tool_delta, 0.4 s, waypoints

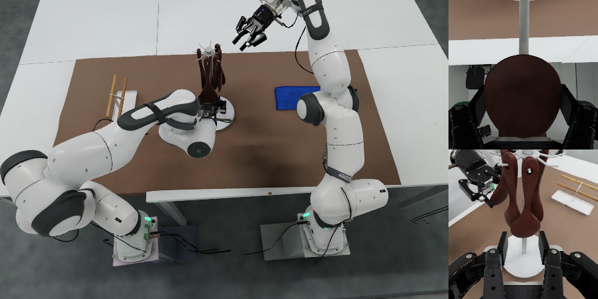R 40 789 833, -70 46 -55, -63 -2 78, 42. L -79 896 658, 4 45 89, -100 -1 5, 76. Camera 1156, -2 90 43, 100 2 0

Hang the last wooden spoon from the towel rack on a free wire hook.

R500500500500500500501 L501500498500500500512
